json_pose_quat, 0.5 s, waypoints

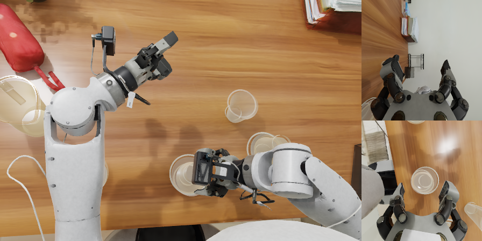R 243 20 117, 7 61 -79, 99 -14 -2, 94. L 492 118 290, 65 -76 0, -1 0 100, 96. Camera 149 206 864, 29 -18 -94, -1 -98 18
{"right": {"position": [0.243, 0.020, 0.117], "rotation": [0.222, -0.716, -0.617, -0.241], "gripper": 0.094}, "left": {"position": [0.492, 0.118, 0.290], "rotation": [0.663, 0.664, 0.242, 0.246], "gripper": 0.096}}

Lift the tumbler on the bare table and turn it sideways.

{"right": {"position": [0.321, -0.036, 0.147], "rotation": [0.177, -0.802, -0.501, -0.274], "gripper": 0.120}, "left": {"position": [0.493, 0.119, 0.289], "rotation": [0.663, 0.665, 0.243, 0.245], "gripper": 0.095}}
